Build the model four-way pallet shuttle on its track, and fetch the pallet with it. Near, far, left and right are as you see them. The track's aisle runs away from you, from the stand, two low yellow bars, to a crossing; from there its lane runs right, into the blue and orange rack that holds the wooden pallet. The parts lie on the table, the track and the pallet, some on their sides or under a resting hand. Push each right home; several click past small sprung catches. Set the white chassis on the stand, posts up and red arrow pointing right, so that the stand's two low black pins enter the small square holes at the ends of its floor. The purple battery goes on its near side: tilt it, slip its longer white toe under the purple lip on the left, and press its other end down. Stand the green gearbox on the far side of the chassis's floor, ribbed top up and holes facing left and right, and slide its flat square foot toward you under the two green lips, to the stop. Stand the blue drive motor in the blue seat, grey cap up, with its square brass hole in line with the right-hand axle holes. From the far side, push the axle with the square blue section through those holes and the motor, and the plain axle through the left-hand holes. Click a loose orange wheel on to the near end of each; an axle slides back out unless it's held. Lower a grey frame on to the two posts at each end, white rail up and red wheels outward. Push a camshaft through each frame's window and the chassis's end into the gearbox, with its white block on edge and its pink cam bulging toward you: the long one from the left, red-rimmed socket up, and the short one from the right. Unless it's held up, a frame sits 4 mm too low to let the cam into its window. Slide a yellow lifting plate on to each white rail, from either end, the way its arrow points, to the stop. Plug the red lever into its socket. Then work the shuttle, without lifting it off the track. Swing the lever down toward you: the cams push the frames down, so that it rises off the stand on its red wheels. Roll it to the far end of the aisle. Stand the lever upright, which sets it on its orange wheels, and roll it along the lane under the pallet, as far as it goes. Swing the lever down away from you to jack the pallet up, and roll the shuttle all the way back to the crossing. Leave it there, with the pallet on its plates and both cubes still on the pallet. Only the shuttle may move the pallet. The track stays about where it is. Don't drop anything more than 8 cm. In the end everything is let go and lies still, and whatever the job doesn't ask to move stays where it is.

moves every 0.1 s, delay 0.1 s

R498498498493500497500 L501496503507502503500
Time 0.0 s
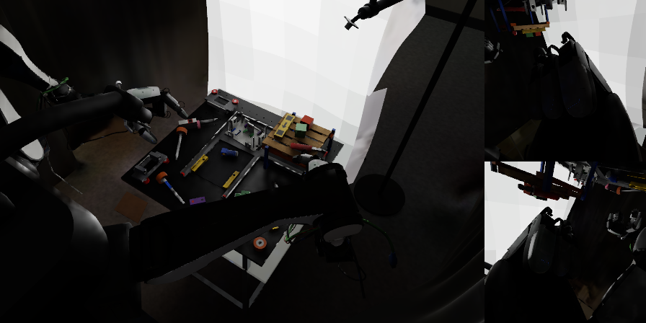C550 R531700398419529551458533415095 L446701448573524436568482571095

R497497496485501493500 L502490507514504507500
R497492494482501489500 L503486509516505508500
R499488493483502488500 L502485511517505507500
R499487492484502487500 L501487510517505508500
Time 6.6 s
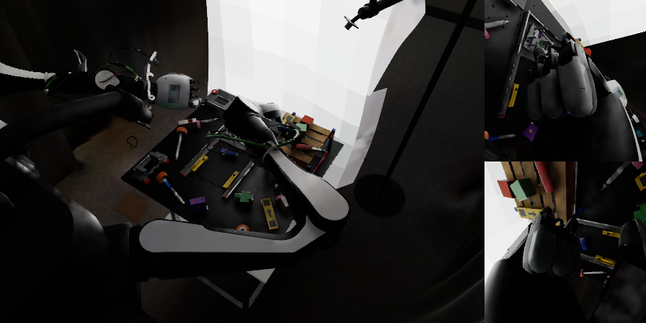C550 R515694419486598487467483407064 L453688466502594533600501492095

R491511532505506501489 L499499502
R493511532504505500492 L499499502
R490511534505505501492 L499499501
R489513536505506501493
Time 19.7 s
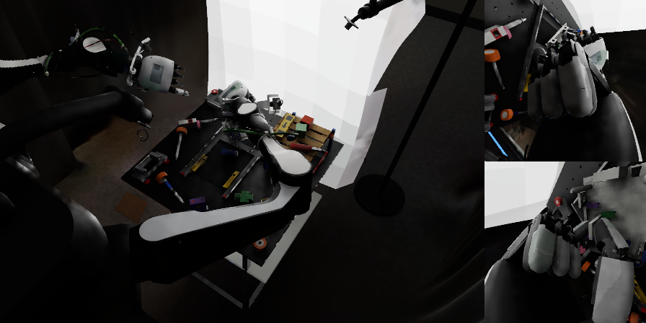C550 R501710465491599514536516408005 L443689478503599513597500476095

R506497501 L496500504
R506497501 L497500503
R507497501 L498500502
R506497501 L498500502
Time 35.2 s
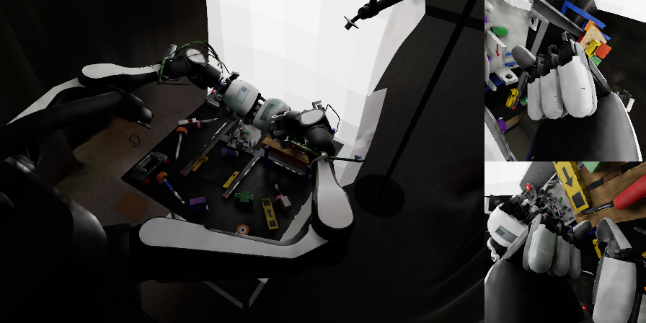C550 R527698432494600499564503423009 L499715467489596476590499457019

L502506494
L500505498
L500506499
L499507498
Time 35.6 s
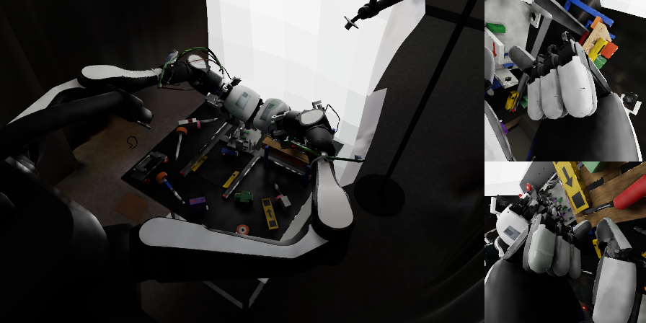C550 R527698432494600499564503423009 L500717466489597476590499457017

L499507498
L500507498
L500506498
L500504498499500500484
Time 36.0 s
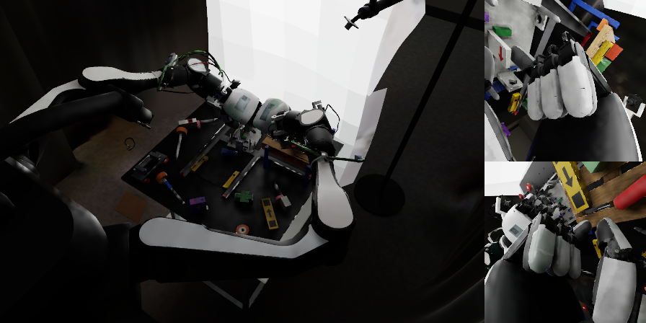C550 R527698432494600499564503423010 L499720465489596476590499457017

L501501499499499500484
L500500501500499500493
hold
hold
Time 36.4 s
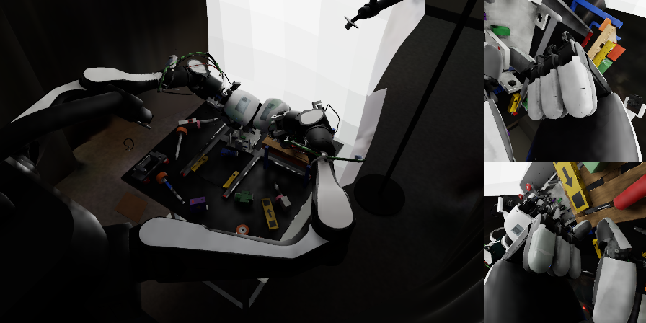C550 R527698432494600499564503423010 L500720465489596475590499457005

hold
hold
hold
hold
hold
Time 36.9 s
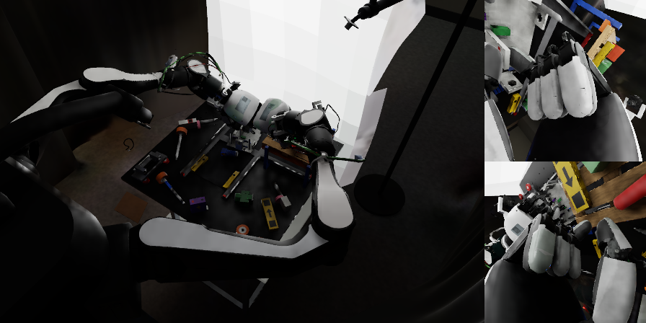C550 R527698432494600499564503423010 L500720465489596475591499458005

L500487500
L500475500
L501479501
L502488501
L501497500
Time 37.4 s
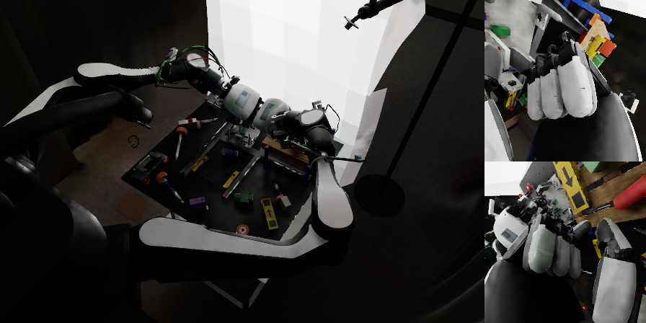C550 R527698432494600499564503423010 L500714465489596476591499458005

hold
hold
L501499499
L501499499
R492505488498499505521 L497496491499495497499
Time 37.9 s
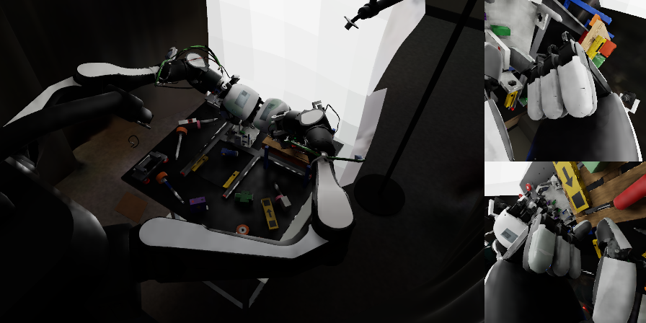C550 R527698432494600499564503423010 L499715465489596476591500458005

R484510476497499510521 L493493483499489495499
R488509478497500508517 L491494485499492496499
R489509476497500508530 L489495487499490497499
R486510473497500511527 L489495487498485497499
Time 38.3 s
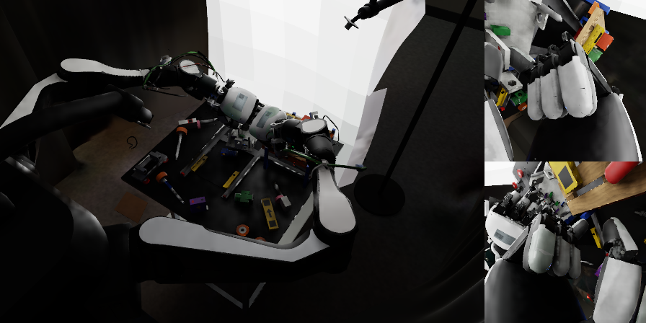C550 R521701425483598497564508423029 L498713460497597474595495469005

R488509477497500509520 L490496489498488498499
R488509476497500509538 L491497488498490498499
R485510473497500511534 L492497488499489498499
R482513467495500513525 L492497486498488499499
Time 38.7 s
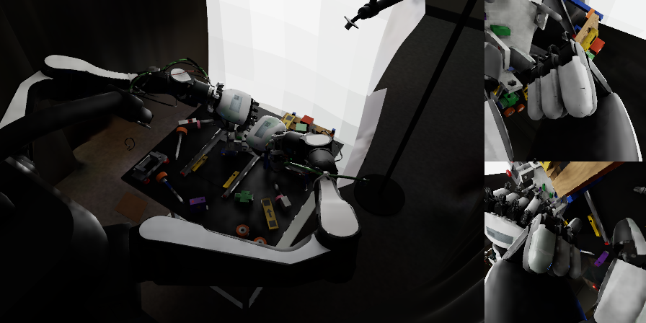C550 R515705416469595493563515424060 L494712455504596472599491486005

R482513467495500513523 L492497486498488499499
R482512467495501513518 L492497487499488499499
R481512467495500513513 L492498487498487499499
R481512467496500513508 L492499486498487499499
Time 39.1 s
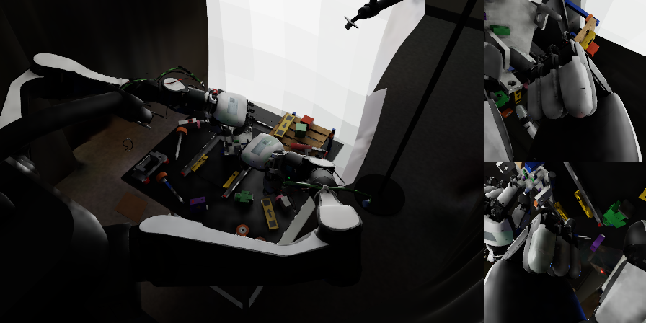C550 R508710404454588488560521423077 L492711450510595471599490503004

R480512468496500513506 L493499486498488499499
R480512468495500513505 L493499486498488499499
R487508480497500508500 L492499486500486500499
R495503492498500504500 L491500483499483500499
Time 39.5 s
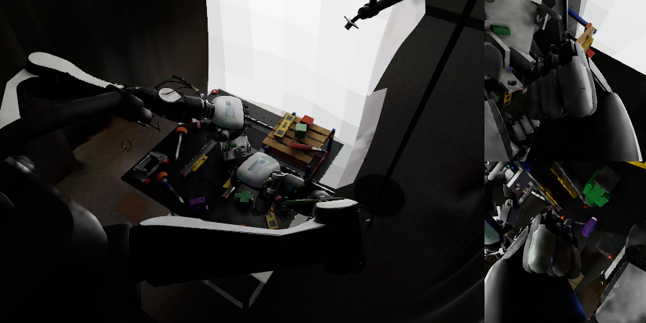C550 R502714393442580484557526422079 L489711445517594470597490523004

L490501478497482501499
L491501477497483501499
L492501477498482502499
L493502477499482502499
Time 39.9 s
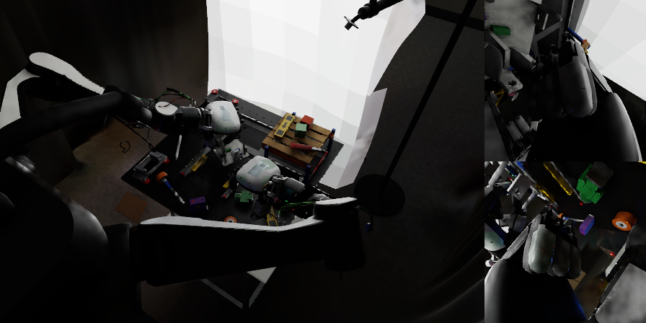C550 R502714393441579484556526422079 L484711439523593473587493548004

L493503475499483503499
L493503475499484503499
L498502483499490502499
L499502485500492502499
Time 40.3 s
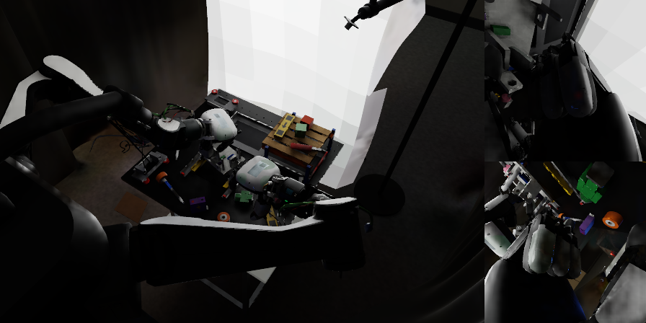C550 R502714393441579484556526422079 L481713432524594477575497566004

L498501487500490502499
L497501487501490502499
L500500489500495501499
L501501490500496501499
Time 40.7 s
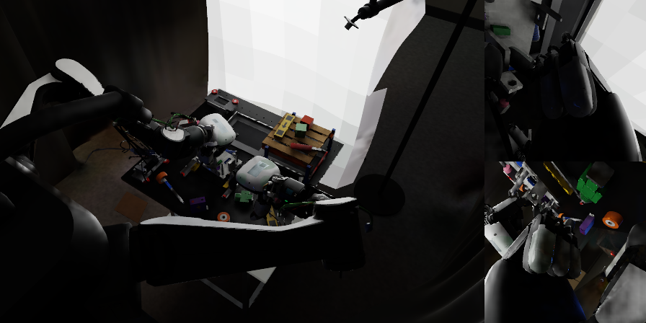C550 R502714393441579484556526422079 L479714428524595480567499575004

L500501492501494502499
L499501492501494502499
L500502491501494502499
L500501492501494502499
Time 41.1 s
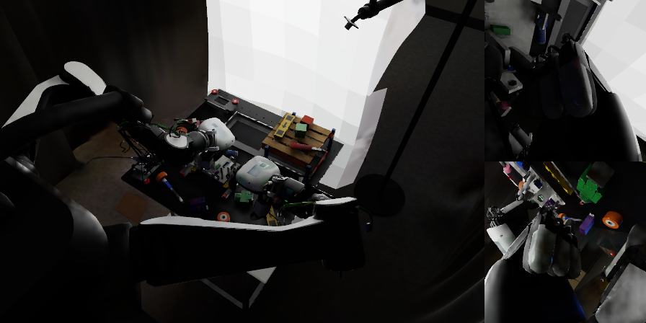C550 R502714393441579484556526422080 L478714425523596482560500580004

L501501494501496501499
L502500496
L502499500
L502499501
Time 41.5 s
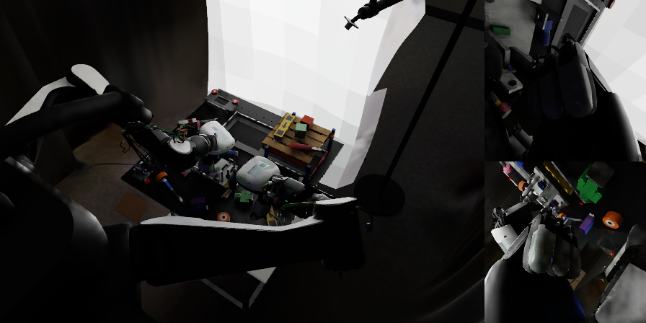C550 R502714393441579484556526422080 L478715423522596483557501582004

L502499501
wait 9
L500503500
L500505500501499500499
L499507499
